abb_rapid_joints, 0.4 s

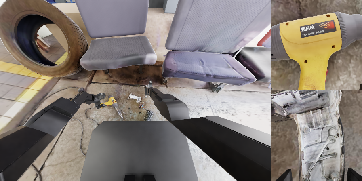R joints -35 -7 3 -13 -1 -9 22, 632 -130 81, 45 -2 -89, -2 -100 1, 54. L joints 27 -30 -34 33 -19 -53 12, 504 330 101, 20 -44 -88, -91 -40 0, 86. Torso joints 304. Base. Camera 217 23 812, 51 -1 -86, 0 -100 1
T_ROB_R: MoveAbsJ [-35.0,-6.7,2.5,-13.5,-1.1,-8.6,21.8], vmax, fine, tool0;
T_ROB_R: g_MoveTo 54.4;
T_ROB_L: MoveAbsJ [27.0,-29.7,-33.6,32.7,-19.5,-52.5,11.8], vmax, fine, tool0;
T_ROB_L: g_MoveTo 86.0;
Set_torso [303.8];
Set_base [0.0,0.0,0.0];

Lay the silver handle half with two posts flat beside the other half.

T_ROB_R: MoveAbsJ [-39.1,-6.9,2.0,-3.4,-2.7,-8.1,15.9], vmax, fine, tool0;
T_ROB_R: g_MoveTo 27.0;
T_ROB_L: MoveAbsJ [27.0,-29.7,-33.6,32.8,-19.5,-52.6,11.0], vmax, fine, tool0;
T_ROB_L: g_MoveTo 85.9;
